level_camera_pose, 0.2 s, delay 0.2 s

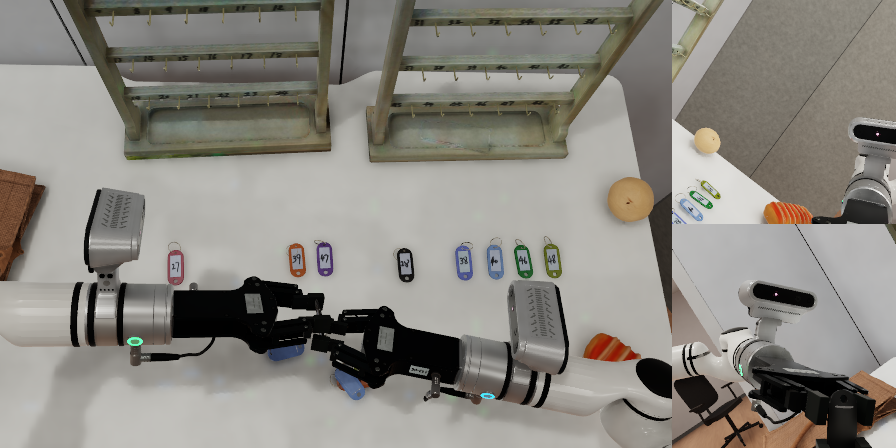R 17 646 129, -98 0 19, 17 50 85, 20. L 6 621 146, 98 21 7, 18 -61 -77, 30. Camera 866, 4 93 36, 100 -4 0
R504662282402500519517550585020 L502655286598521507518439423030

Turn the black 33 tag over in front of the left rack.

R504662282402500519517550585015 L502656287598521506518439423014
